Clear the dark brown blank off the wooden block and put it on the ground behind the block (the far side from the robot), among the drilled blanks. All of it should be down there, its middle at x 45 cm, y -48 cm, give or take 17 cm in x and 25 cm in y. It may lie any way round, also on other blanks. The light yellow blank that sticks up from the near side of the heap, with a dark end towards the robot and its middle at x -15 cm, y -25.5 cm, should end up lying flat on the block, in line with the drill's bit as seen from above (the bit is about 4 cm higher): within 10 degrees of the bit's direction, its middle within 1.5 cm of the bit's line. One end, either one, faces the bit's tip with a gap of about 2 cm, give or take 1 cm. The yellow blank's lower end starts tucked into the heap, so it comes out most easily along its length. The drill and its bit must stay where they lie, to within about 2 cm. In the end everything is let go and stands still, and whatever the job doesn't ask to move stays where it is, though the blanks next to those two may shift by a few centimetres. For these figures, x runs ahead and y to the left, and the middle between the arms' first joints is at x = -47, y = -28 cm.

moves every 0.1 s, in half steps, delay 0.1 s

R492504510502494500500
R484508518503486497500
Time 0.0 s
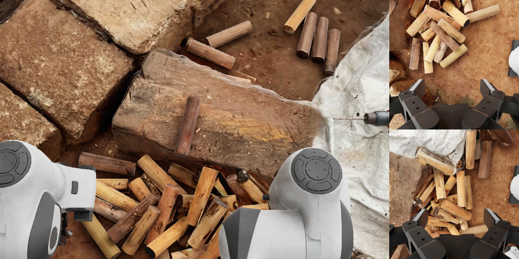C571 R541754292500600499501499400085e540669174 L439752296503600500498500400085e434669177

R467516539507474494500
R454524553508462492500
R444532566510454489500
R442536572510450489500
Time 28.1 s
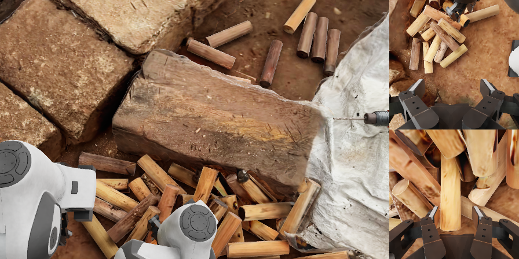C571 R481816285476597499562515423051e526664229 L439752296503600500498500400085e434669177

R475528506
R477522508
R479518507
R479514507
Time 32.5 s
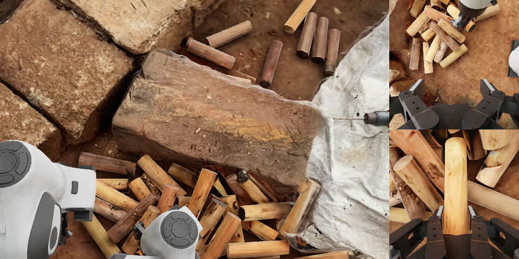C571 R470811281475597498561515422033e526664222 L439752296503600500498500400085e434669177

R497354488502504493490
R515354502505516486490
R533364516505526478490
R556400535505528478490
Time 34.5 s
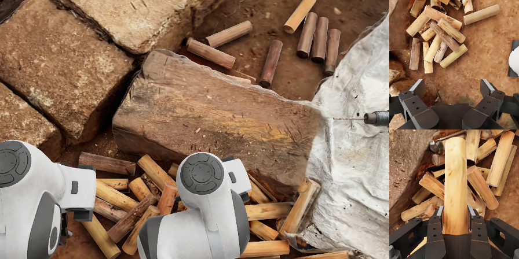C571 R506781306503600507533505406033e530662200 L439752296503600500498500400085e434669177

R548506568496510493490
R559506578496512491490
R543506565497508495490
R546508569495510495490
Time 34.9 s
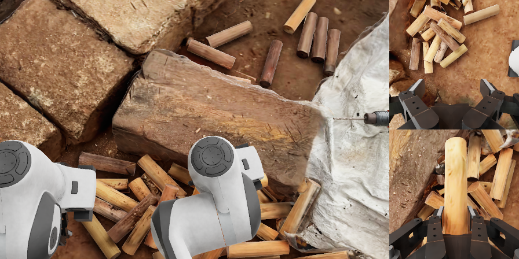C571 R514781313508599506527504404033e530662207 L439752296503600500498500400085e434669177

R551508572495510495490
R563508579496514493490
R548508566495510495490
R550510568495510495490
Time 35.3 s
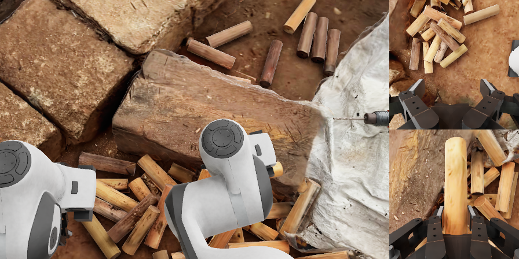C571 R523781320513599506521503402033e531661214 L439752296503600500498500400085e434669177

R553510571494510493490
R563508579496514493490
R550508568497510495490
R555510571497510495490
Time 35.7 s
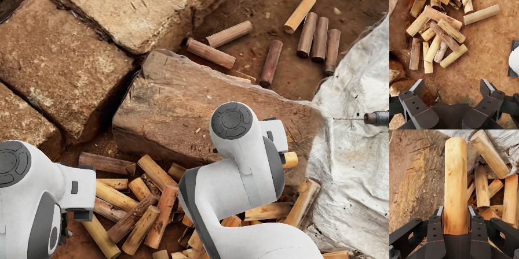C571 R531781327518598505515502401033e534662221 L439752296503600500498500400085e434669177

R559512572497512495490
R563512577496512493490
R552512567495510495490
R547514564495510497490
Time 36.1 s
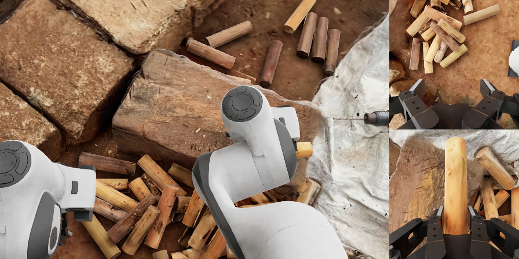C571 R541781335523597504509502400033e538663229 L439752296503600500498500400085e434669177

R541514558495508497490
R540512554497508497490
R537510548497506497490
R532510544497504497490
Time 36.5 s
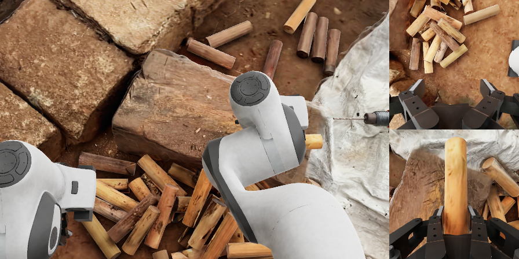C571 R545782340525597502505501400033e540664234 L439752296503600500498500400085e434669177

R528510538
R526510537496504499490
R525510535
R525510535498504499490
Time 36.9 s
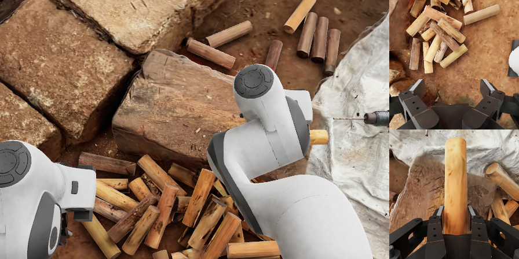C571 R548782342527596502502501400033e542665237 L439752296503600500498500400085e434669177

R525510533
R519512528
R515512525
R512510522
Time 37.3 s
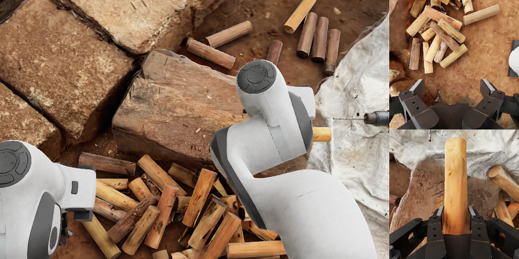C571 R550782344528596502501502400033e543666238 L439752296503600500498500400085e434669177

R511510520
R511508520
R511508518
R511510518
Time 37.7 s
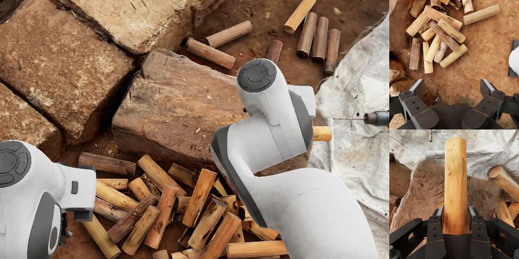C571 R550782345528596501501501400033e543666239 L439752296503600500498500400085e434669177

R507508513
R502506508
hold
R496498499
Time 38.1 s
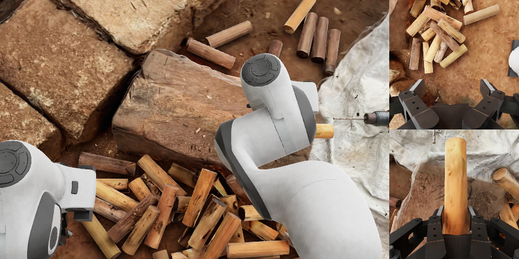C571 R552784347527596500500500400033e544667242 L439752296503600500498500400085e434669177

R497494497
R499494496
R501496496
R503496495
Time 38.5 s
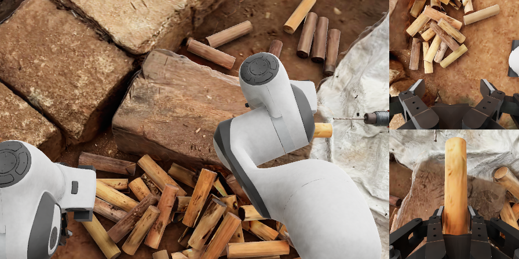C571 R551784348527596500500500400033e545667242 L439752296503600500498500400085e434669177

R503496495
R501496496
R501496496
R501496496
R500498494
R500498494
